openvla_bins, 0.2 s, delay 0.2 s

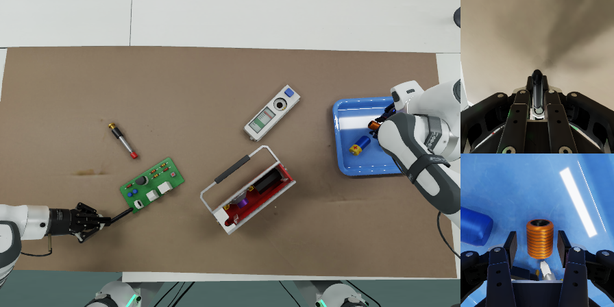R 503 -92 856, 0 10 99, 45 -89 9, 48. L -401 221 805, 65 20 74, -45 -68 57, 13. Camera 867, 0 -11 -99

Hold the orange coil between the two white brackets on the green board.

128 128 128 128 128 128 23 128 128 128 128 128 128 0
